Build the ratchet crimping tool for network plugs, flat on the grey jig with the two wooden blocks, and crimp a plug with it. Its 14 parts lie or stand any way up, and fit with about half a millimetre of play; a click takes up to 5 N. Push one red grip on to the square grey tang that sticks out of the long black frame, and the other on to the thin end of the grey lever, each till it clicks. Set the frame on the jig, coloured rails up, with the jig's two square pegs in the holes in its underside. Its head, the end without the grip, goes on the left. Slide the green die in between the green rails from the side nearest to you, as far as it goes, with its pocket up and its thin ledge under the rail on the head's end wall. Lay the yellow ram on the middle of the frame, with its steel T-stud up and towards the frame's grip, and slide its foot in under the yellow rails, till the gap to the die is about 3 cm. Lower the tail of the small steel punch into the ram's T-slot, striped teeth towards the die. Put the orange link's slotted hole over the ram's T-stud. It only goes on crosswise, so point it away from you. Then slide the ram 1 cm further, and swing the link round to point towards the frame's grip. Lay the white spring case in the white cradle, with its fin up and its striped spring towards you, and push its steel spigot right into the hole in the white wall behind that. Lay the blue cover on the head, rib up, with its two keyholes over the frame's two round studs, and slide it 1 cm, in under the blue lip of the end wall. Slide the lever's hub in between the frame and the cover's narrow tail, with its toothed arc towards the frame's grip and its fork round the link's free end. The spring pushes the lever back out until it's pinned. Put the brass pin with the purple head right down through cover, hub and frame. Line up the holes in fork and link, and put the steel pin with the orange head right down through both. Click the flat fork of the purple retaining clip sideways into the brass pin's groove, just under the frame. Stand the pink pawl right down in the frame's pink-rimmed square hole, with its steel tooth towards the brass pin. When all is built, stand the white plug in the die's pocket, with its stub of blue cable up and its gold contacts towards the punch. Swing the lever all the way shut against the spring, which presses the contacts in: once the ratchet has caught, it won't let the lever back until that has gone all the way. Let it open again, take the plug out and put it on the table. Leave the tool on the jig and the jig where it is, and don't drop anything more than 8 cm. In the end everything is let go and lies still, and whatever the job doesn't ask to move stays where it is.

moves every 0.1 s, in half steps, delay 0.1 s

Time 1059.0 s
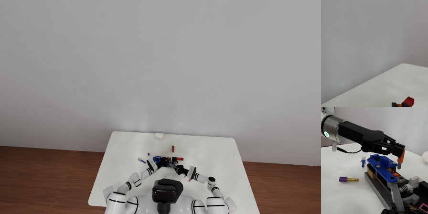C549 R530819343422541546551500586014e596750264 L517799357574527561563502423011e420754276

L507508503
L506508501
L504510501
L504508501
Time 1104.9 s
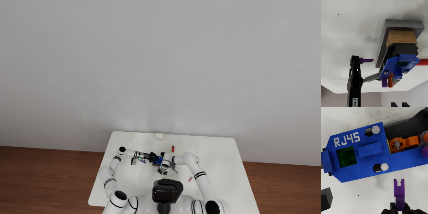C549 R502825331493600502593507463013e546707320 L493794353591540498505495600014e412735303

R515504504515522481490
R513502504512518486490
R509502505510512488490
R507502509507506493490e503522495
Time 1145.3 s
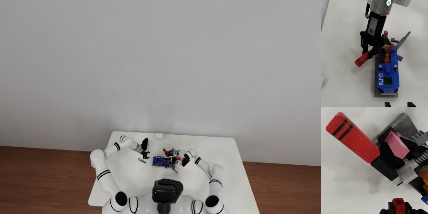C549 R512812373448579534432486428020e588733306 L472785357535593509493512401035e406694315

R470472476512468512490
R470472476512468514490
R474476476512468512490
R472478474512468512490
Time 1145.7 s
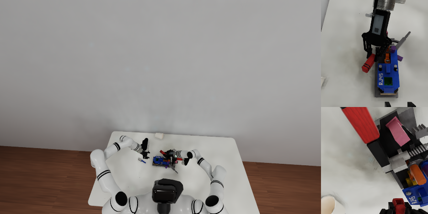C549 R506806368434571526454490412020e590734304 L472785357535593509493512401035e406694315

R467476471514470514490
R469476470515470516490
R471478472515472516490
R474482476512476514490
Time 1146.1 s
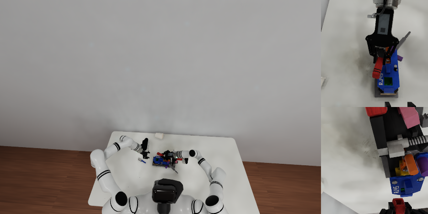C549 R500801363423561518476498403020e588737302 L472785357535593509493512401035e406694315

R478486479510482511490
R481488485507486509490
R484488488507488507490
R486490490507490505490
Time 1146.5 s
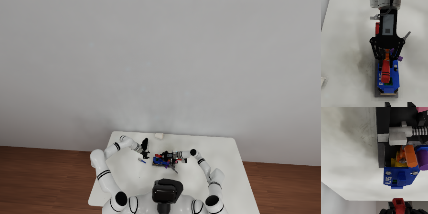C549 R496799359417555513487503401020e586738302 L472785357535593509493512401035e406694315

R487488492507490505490
R489490492507490507490
R489490492507492507490
R487490492505492505490
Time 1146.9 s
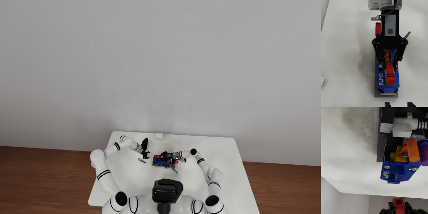C549 R494797358415551510493508401020e584739302 L472785357535593509493512401035e406694315

R491494495503494504490
R496496499
hold
R498496500
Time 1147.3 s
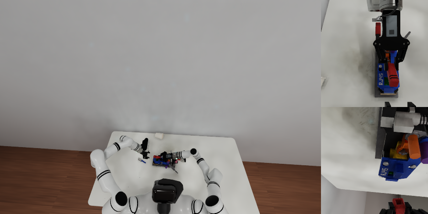C549 R494796357414550508496509401020e583739302 L472785357535593509493512401035e407694315

R498496500
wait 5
L526504498
L548506494502500498500
L546504495
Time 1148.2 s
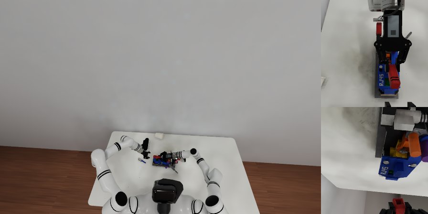C549 R493796357414550508496509401020e583739302 L477786357535593509493512401035e408694316

L534508497
L530512499
L532512499502502500500
L520508499
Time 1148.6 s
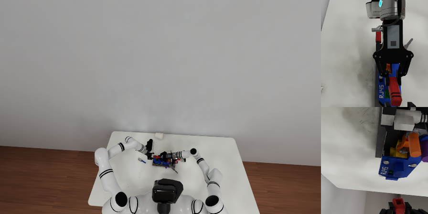C549 R493796357414550508496509401020e583739302 L482788357535593510493513401035e411695318

L512510500
L506514501
L506514501
L504508499
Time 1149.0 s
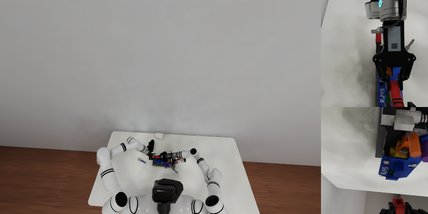C549 R493796357414550508496509401020e583739302 L484790357536593510492513401035e413697319

L504510501
L504512501
L504514501
L502510500
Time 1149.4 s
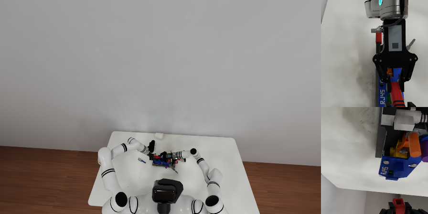C549 R493796357414550508496509401020e583739302 L485792357536593510492513401035e414698320

L500506500500500500495
L500502500500500500495
L500502500500500500491
L500502500500500500494
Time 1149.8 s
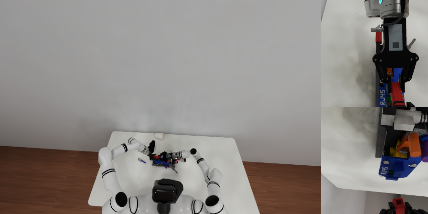C549 R493796357414550508496509401020e583739302 L486793357536593510492513401029e414699320

L500502500500500500494
hold
L500500500500500500474
L500500500500500500476
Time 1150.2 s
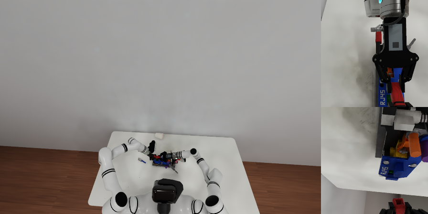C549 R493796357414550508496509401020e583739302 L486793357536593510492513401019e414699320

L500500500500500500481
L500500500500500500481
L500500500500500500481
hold
R500500500500500500514
R500500500500500500510
R500500500500500500509
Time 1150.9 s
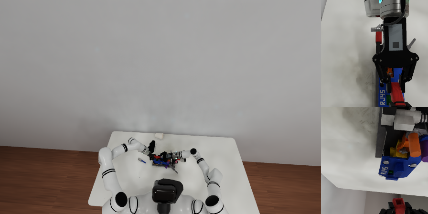C549 R493796357414550508496509401029e584739302 L486793357536593510492513401019e414699320

hold
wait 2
R508496501
R516490499
R528486498
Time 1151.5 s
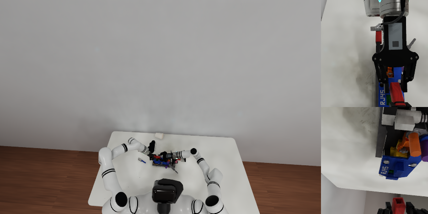C549 R494795357414550508496510401029e585738302 L486793357536593510492513401019e414699320

R532486495
R530488497
R524490496
R518492497
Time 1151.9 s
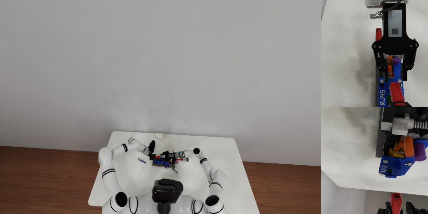C549 R500792356414550508496510401029e589738301 L486793357536593510492513401019e414699320

R516494497
R516494497
R516494497
R514494498
